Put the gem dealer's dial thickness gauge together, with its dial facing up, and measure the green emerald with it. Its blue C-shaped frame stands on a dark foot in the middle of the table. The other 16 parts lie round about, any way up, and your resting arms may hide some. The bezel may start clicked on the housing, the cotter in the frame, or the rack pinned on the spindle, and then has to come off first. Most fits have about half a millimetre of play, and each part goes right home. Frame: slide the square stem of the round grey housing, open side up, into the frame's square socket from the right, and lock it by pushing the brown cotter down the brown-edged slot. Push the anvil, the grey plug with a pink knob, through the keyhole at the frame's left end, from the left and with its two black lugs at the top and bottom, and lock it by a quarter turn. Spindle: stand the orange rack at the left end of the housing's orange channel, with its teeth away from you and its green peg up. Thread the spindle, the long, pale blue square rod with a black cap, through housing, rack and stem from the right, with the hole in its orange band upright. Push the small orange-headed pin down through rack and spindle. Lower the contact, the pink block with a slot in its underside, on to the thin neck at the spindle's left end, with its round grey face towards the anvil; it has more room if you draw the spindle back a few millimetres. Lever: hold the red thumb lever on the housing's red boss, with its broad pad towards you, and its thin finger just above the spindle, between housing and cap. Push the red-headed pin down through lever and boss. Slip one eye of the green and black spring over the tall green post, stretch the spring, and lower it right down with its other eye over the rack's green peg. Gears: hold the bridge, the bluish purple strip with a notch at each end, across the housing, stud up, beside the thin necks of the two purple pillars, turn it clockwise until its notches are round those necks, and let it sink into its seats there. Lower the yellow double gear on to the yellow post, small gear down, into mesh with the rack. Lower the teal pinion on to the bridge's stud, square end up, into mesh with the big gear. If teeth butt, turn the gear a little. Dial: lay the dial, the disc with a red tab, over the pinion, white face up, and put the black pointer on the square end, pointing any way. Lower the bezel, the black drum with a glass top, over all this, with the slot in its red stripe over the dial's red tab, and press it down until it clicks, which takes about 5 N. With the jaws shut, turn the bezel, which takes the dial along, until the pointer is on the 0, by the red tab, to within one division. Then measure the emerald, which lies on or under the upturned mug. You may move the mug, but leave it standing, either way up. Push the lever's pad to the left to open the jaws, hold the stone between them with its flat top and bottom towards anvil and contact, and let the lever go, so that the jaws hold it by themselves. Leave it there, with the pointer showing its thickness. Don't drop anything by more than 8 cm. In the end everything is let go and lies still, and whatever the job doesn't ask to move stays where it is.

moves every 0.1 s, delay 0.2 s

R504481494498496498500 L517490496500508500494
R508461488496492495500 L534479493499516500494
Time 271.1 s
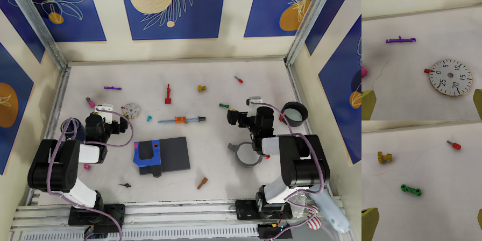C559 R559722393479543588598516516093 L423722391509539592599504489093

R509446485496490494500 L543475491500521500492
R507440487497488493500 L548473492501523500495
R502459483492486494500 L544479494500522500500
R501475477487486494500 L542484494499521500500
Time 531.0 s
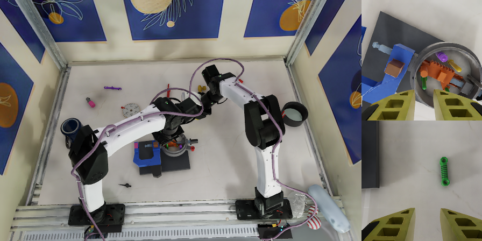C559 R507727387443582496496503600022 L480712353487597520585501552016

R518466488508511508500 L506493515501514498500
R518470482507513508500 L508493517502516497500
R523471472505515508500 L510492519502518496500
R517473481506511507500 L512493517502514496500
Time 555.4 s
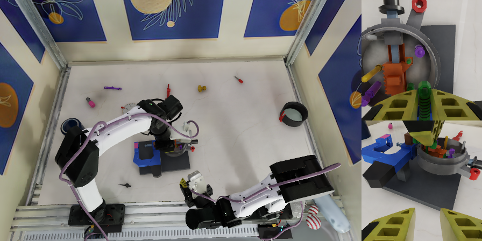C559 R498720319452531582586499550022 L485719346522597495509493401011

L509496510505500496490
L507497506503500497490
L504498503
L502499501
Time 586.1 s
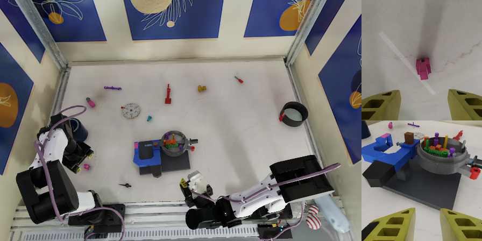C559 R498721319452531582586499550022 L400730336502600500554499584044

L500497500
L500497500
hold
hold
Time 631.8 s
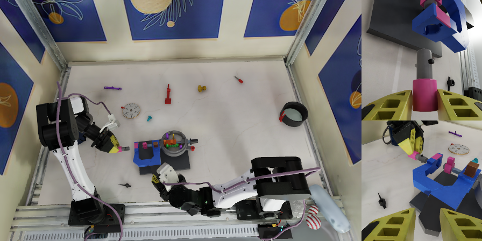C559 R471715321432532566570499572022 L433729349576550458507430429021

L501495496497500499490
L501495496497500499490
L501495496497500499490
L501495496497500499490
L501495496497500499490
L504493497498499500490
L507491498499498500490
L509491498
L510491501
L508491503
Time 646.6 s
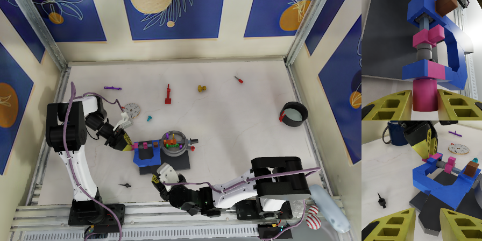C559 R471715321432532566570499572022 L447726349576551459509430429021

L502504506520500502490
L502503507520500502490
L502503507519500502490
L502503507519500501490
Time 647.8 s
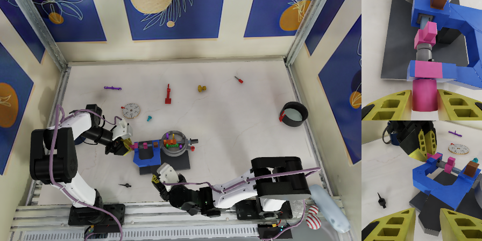C559 R471715321432532566570499572022 L446727350572569492512475404021

L503499502516501500490
L503499502511501500490
L503498502506501499490
L503498502
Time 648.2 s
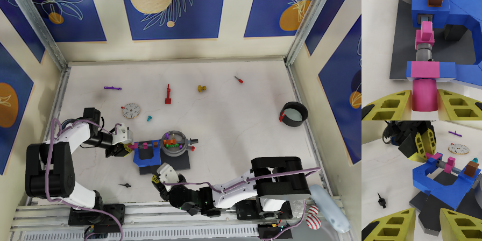C559 R471715321432532566570499572022 L446727350570572506513496401021

L503498501
L503498501
L503498502
L503498501
L503498501
L502499501
L502499501
L502499501
L502499501
L502499501
L502499501
L502499501507500499490
L502500501512500499490
L502499501516500500490
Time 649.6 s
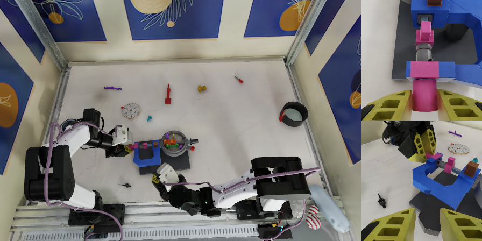C559 R471715321432532566570499572022 L446727350569572508513499401021

L502499501516500500490
L502499501516500501490
L502499501516500501490
L502498501516501501490
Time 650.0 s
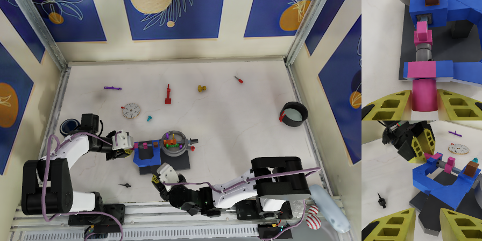C559 R471715321432532566570499572022 L446727350568570521513517402021

L502498501516501500490
L502498501517501500490
L502498501517501500490
L502497501517501501490
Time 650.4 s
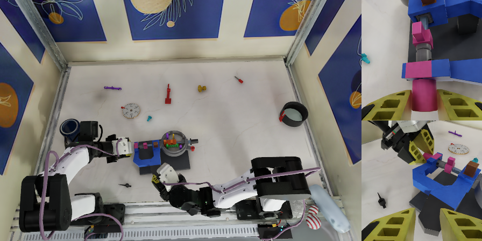C559 R471715321432532566570499572022 L446727351567567532512533406021

L502497502517501501490
L502497502518501501490
L503497502518501501490
L503498502518501501490
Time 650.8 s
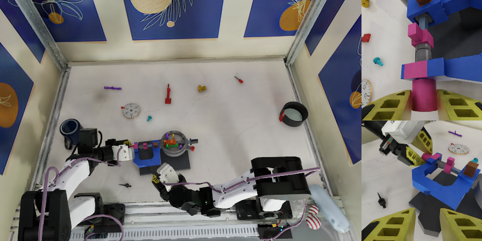C559 R471715321432532566570499572022 L446727351565561545511551415021

L502498502518501501490
L503498502513501500490
L503498502507501499490
L503498502503501499490
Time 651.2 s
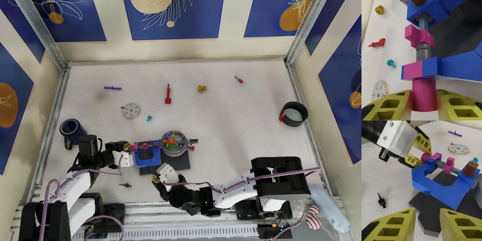C559 R471715321432532566570499572022 L446727351564554555510565425021

L503498502
L503498501
L503498501
L503498501
L503498502
L503498501
L503498502
L503498501
L503498501
L503498501
R507487502 L501499501501501500490
R515474505499500499500 L500500500500500500490
R515473505
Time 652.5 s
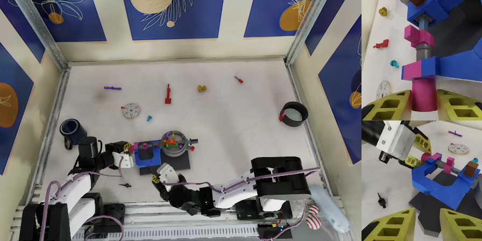C559 R471715321433532566570499572022 L446727351564551558510568428021

R520480515498500499500 L500500499500500500514
R524499523497499496500 L500500500500500500511
R529509530496498493500 L500500500500500500509
R522507519497496494500 L494504504499496502500
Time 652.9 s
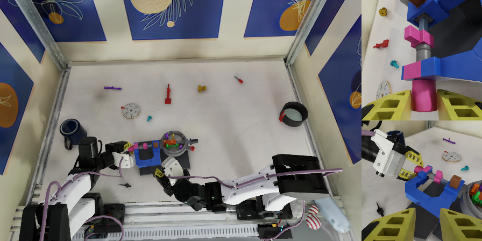C559 R476707325434531568572501569022 L447726350565550557510569428027

R517502516497494496500 L494504504499496502500
R517502517497493497500 L494504504500496502500
R524504524496495496500 L494504504500497502500
R517502517497495497500 L494504504499497502500
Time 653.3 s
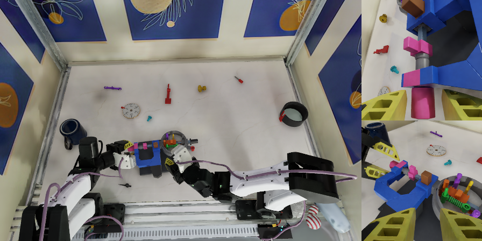C559 R485709335437536569574500567022 L448726350567550555509569428032

R514502514497493497500 L494503504500497502500
R516504515497492497500 L494502504501497502500
R522505522497493497500 L494501504501497502500
R516501515498493498500 L495501504501497502500
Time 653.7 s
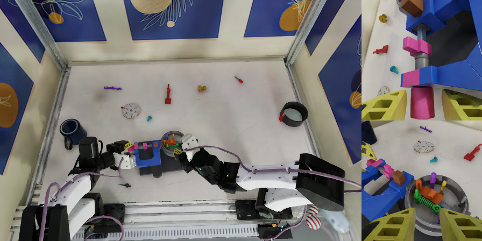C559 R491710344439540569575500566022 L448726350567550555509568428032

R512500512498492498506 L491499502501498502500
R513501514497491498506 L486497501501498502500
R519501522497493498500 L482496498
R513498516498493500500 L488495497
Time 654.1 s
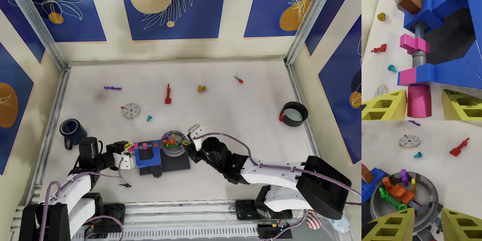C559 R501713354442545568576500565025 L447727350566551556510567427032

R509496514499491500500 L491486499
R508495517499490500500 L491478502502503501500
R514496526498492499500 L488471505
R506494520499492500500 L491476503
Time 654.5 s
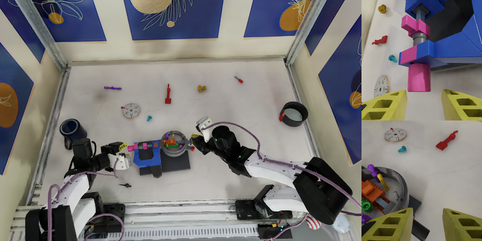C559 R508715361444548567577500564027 L442727349564551557511567427032

R504493519500491500500 L498477507499501500500
R506494521500491500500 L504477512497499499500
R513495530499493500500 L505471520497496498500
R508493523500493500500 L503477519496495498500
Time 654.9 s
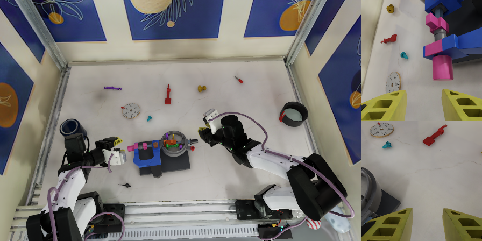C559 R517717370445552565577501564027 L439720352564551558511568428032

R506493522500492500505 L503488521494490497500
R508495523499491500505 L505496524492486497500
R514497530498492500500 L508495530493483497500
R510496523499493500500 L503491529497484498500
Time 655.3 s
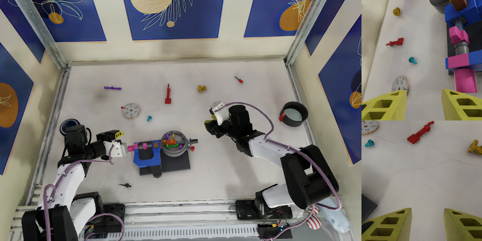C559 R523718378447555565577501563029 L441715356565550557514566426032

R508496521499492500500 L501488533499482497500
R508498523499492500500 L501486538499481497500
R514499530499493500500 L506486541498481496500
R511499523499494500500 L503485535500484497500
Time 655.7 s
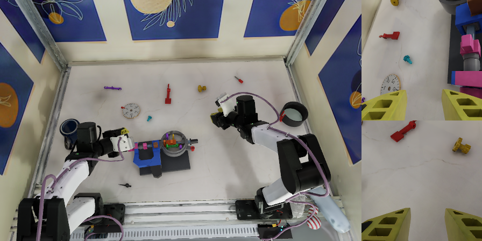C559 R531720388448558562577501564031 L446718360560555558525556421032

R510498521499493500500 L502485535501483497500
R511499523498493500500 L503485537501481497500
R515501530498493500500 L507485541500481496500
R512501523498495501500 L504484536502483496500
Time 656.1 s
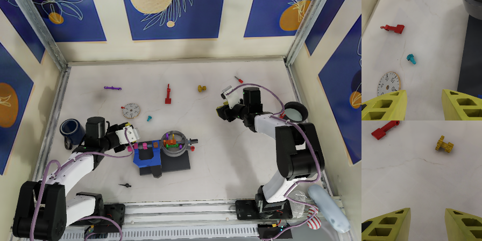C559 R538722397449561561577500563031 L449720366554558561536549421032

R511502521498494501505 L503483537502482496500
R511502522497493501505 L505484537501482496500
R515503530497494500500 L509485541500481495500
R512501522497495501500 L505485535502484496500
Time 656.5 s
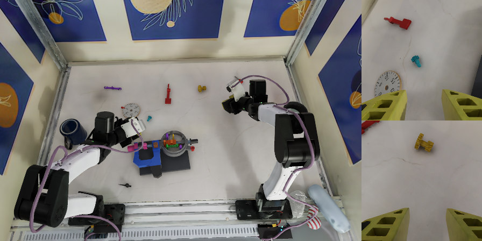C559 R545724406451563560578500563034 L452721373548561563546543423032

R512504519497495501500 L504486534502483496505
R512505520496494501500 L505487535501482496505
R516507528496494501500 L510487540500481495500
R513505521496495501500 L507486534501484496500
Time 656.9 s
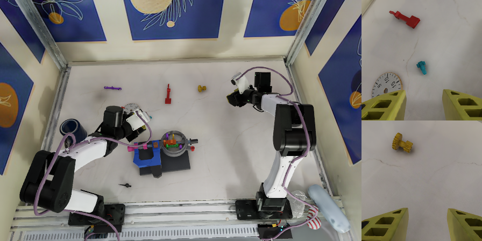C559 R552725415453566559578499563035 L455722379542563565557538427035

R513506519496495501500 L505488533501483496500
R512507519495494502500 L506491533499482496500
R516508527496495502500 L509494536498481496500
R513508518496495502500 L506493529499484497500
